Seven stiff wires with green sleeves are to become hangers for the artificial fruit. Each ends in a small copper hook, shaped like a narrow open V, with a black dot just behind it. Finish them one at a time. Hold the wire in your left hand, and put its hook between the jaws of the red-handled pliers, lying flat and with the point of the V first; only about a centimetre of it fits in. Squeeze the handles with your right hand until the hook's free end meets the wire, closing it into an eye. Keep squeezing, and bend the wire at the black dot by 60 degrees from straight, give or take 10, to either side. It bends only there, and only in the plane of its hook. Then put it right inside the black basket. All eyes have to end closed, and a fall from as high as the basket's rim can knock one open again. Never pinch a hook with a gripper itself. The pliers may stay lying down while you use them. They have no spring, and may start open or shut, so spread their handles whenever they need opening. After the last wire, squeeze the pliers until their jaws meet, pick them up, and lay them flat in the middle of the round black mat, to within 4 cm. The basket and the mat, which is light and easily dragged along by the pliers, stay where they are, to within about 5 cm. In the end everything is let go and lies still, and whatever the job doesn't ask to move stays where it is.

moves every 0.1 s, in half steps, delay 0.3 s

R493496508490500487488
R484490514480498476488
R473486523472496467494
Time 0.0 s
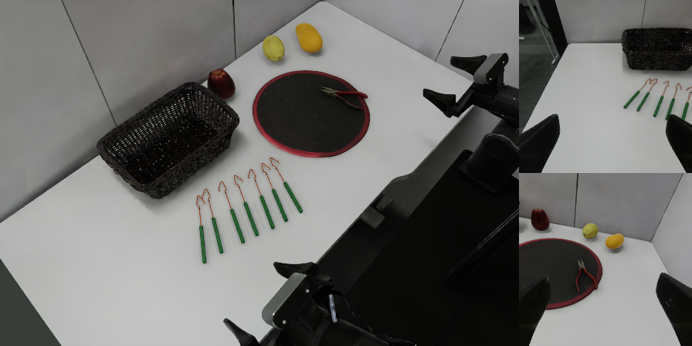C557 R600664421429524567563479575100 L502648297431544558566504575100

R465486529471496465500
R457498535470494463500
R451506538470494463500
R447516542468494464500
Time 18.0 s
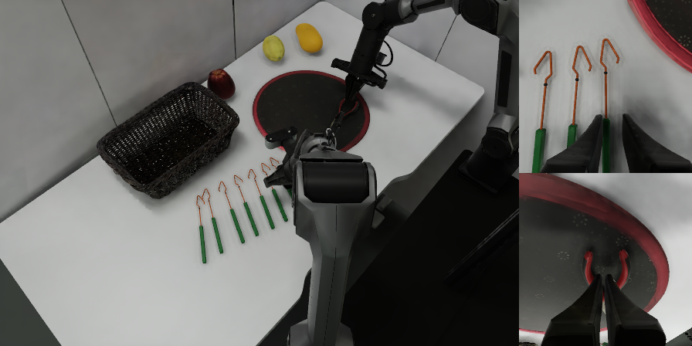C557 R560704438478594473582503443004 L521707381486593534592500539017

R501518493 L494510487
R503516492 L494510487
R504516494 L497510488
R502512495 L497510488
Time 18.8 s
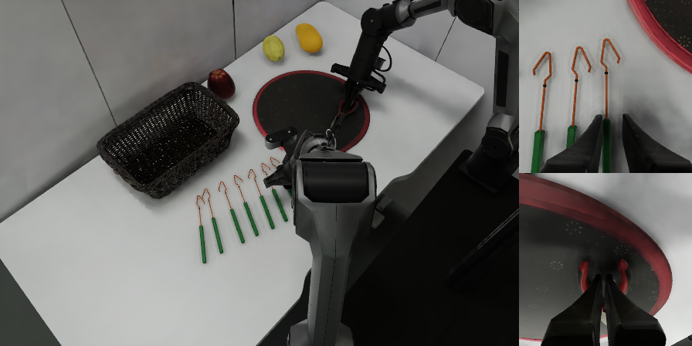C557 R560708438479594472582502443004 L521708381486593534592500539017

L500494504
L500494504
L500494504
L501494506
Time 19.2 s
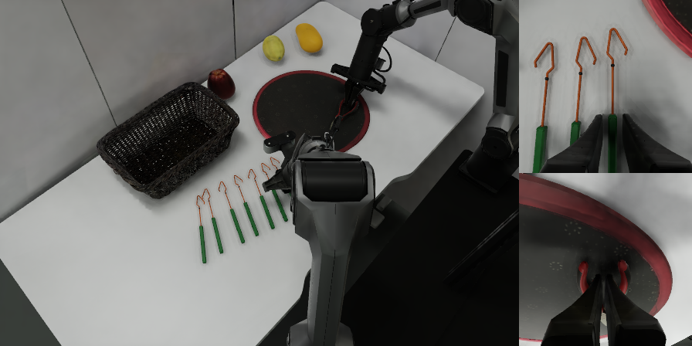C557 R560708438479594472582502443004 L521709379485594532592501539017

L501494506
L501494506
L501494506
L501494506
L501496506
L502496504
L502498504
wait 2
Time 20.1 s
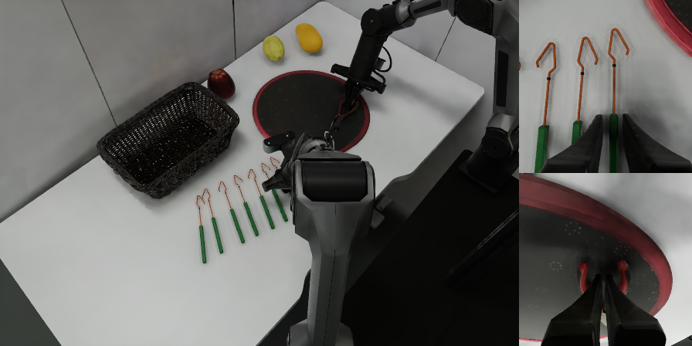C557 R560708438479594472582502443004 L520709379485594531592501539017

L501498502499502498483
L501498502499502498483
L501500502500500500494
L499500498500498500494
L499500498500498500494
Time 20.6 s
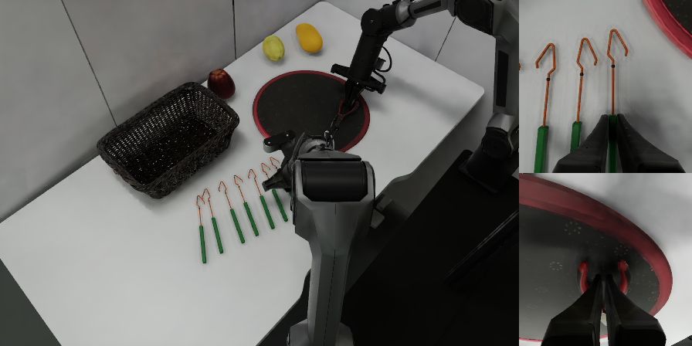C557 R560708438479594472582502443004 L521709380485594532592501539007

R500500500500500500540 L499486498
R500500500500500500540 L499472498
R500500500500500500531 L504460505498514501494
R500500500500500500511 L508452512500526500494
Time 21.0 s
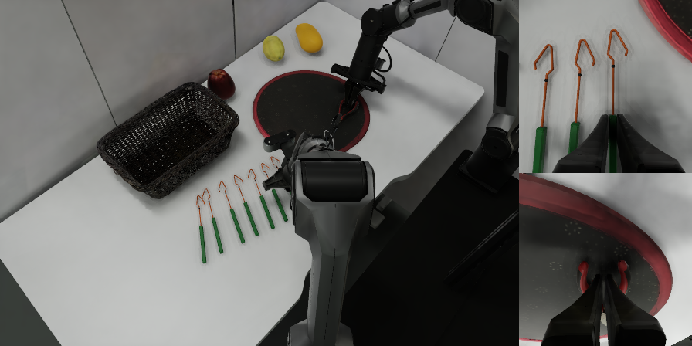C557 R560708438479594472582502443011 L521709380486594532592501539007

R500500500500500500506 L512464516500540500494
R500500500500500500505 L515474517500544500494
R500500500500500500505 L515484519500546500494
R500500500500500500505 L515490519500548500494
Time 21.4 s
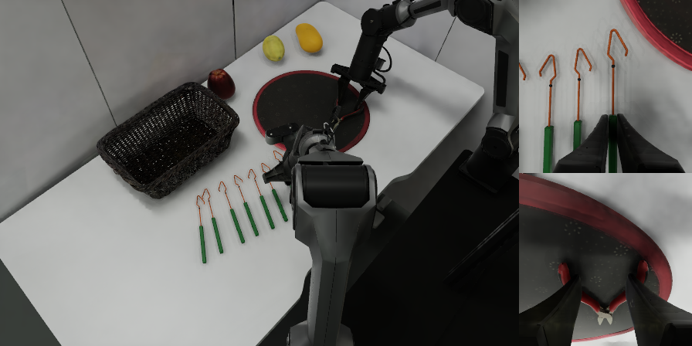C557 R560708438479594472582502443043 L522703381488594533595501531007

R500500500500500500485 L515492519500548500494
R500500500500500500485 L517498518499548498494
R500486500500500500491 L516504517497548499494
R500470500 L518506516497548499494
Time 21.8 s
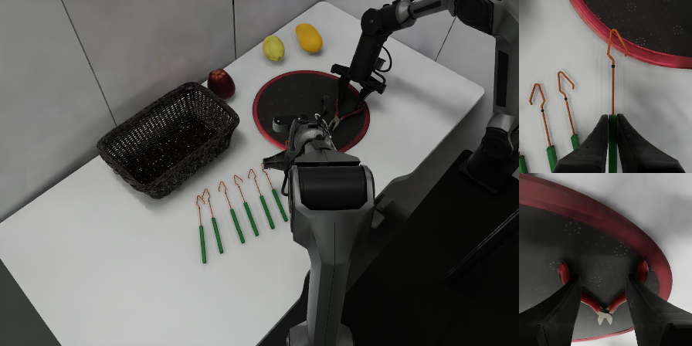C557 R560708438479594472582502443041 L524700384497594535600501506007

R500464500 L519506518497548499494
R498460501 L520506519497548499494
R497470503 L520508519497546499494
R498480505 L520508519497544499494
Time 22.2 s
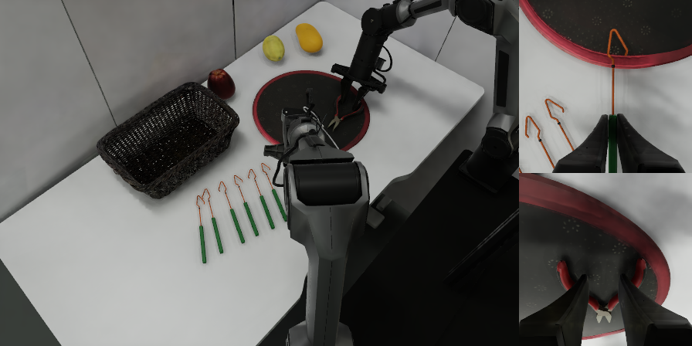C557 R560707437479593471583501444029 L526700387507594535598500479007

R498486505 L521512521497540499494
R498488505 L521514521499536498494
R498488505503498501540 L522518523499524498494
R498488505503498501540 L521520521497514499494
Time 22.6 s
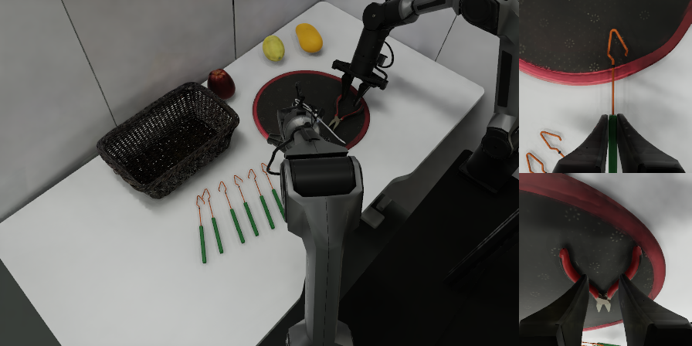C557 R560704437478593471582501443029 L529700391516594531589500455007

R500490504503498501540 L517520518497506499494
R499494503500500500525 L520516515
R500498500500500500512 L519514513
L517510512
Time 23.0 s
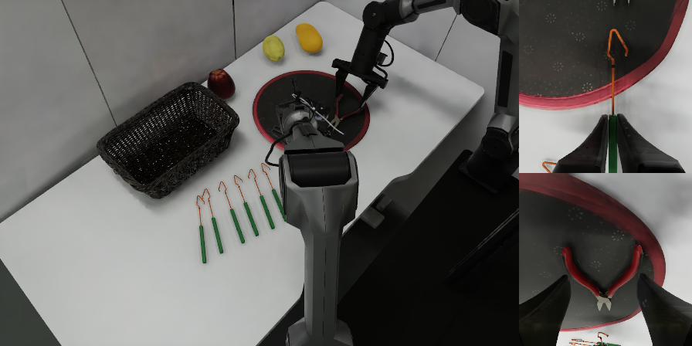C557 R560703437478593471583502444070 L532703395520594529583500444007

L513508509
L512508508
L513508509
L512508508
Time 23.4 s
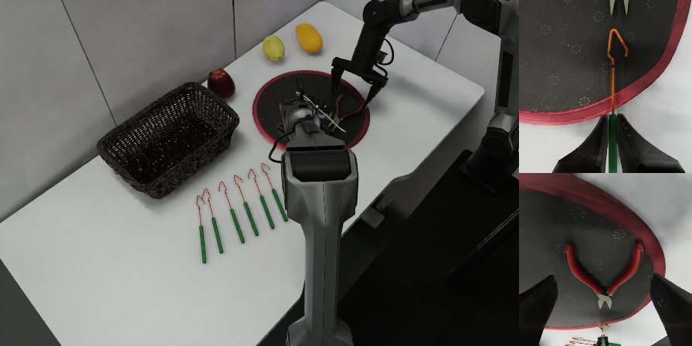C557 R560702437478593472583502444088 L534704398521593529582500443007

L508506503
L505506497
L505504496
L505504496
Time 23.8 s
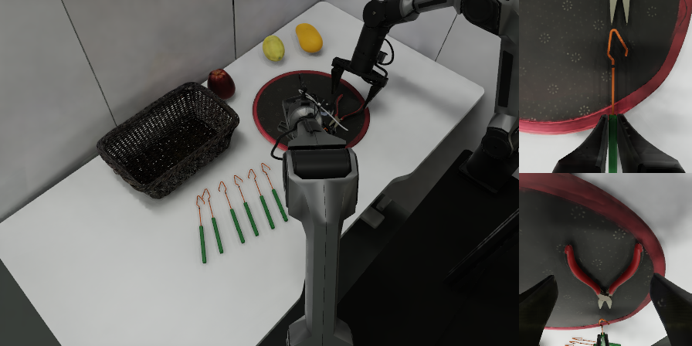C557 R560702437478593472583502444088 L535705400521593529582500443007

L505506496
L504504498
L502504499
hold
hold
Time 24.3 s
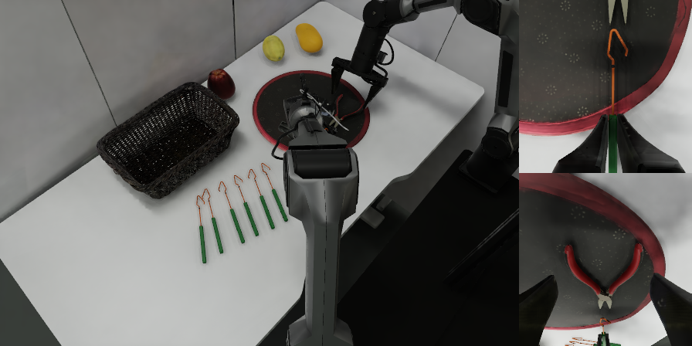C557 R560702437478593472583502444088 L536705400521594529582499443007

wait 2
R499508503 L503508503
R501518502501502502500 L507514506
R501518502 L507514506
R501520502 L507510510
R498520501 L507506515
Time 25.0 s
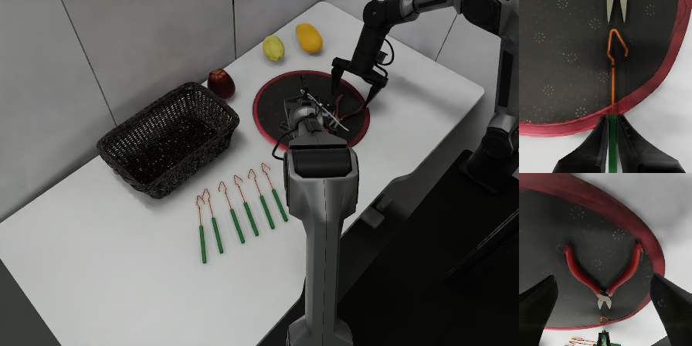C557 R560703437478593472583502444088 L536706400521594528582499443007

R497520499 L506502517
R498520496 L506500517
R498520496 L508500516
R499518498 L507500515
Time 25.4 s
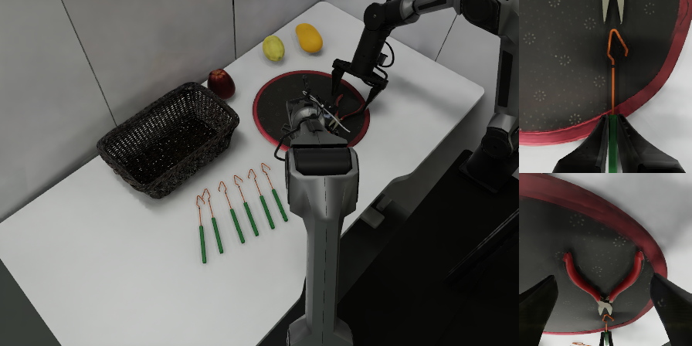C557 R560705438478594473582503443088 L538708400521594527582498443007

R499516498 L506500508
R499514498
R499512498
R499512498
